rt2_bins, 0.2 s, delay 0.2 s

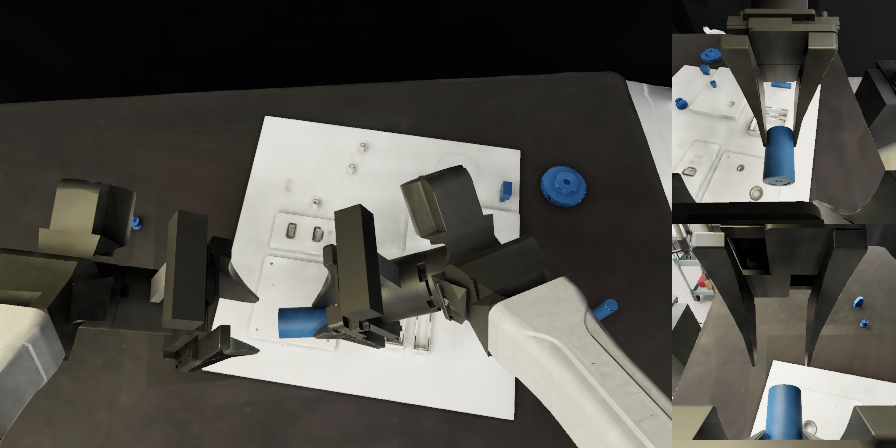R 324 -20 125, 0 87 -50, 100 -1 0, 29. L 323 62 134, -1 -86 -51, -100 1 1, 53. Camera 154 -14 735, 42 -4 -91, -7 -100 1

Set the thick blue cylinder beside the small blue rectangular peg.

0 128 128 128 128 128 128 177 128 124 127 128 128 128 73
